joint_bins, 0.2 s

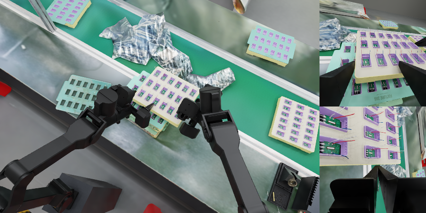R joints 32 116 102 -36 0 -54, 464 -20 165, 55 34 -76, 83 -17 53, 0. L joints -16 83 49 6 8 -7, 412 165 176, 81 -37 -46, -33 -93 17, 84. Camera 141 3 855, 36 13 -92, 37 -93 2

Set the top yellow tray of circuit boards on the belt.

122 126 126 128 124 124 0 121 133 132 130 121 124 244
